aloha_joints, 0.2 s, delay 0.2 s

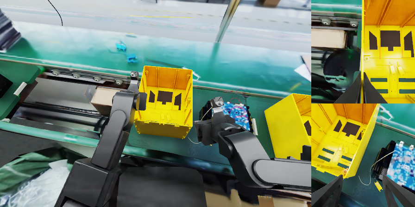R joints -19 41 83 -129 -25 -71 47, 395 -143 205, 65 15 -75, 22 -97 0, 64. L joints 3 -2 -19 99 1 11 -69, 521 107 154, 54 -8 -84, -14 -99 0, 3. Torso joints 14. Base. Camera 217 27 667, 48 0 -88, -1 -100 -1
[0.058, -0.035, -0.328, 1.732, 0.018, 0.190, -1.198, 0.03, -0.337, 0.721, 1.450, -2.246, -0.435, -1.243, 0.825, 0.64, 0.014, 0.000, 0.000, 0.000]

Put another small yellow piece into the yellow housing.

[0.058, -0.035, -0.328, 1.732, 0.018, 0.190, -1.198, 0.00, -0.056, 0.933, 1.213, -2.297, -0.756, -1.155, 0.571, 0.66, 0.014, 0.000, 0.000, 0.000]
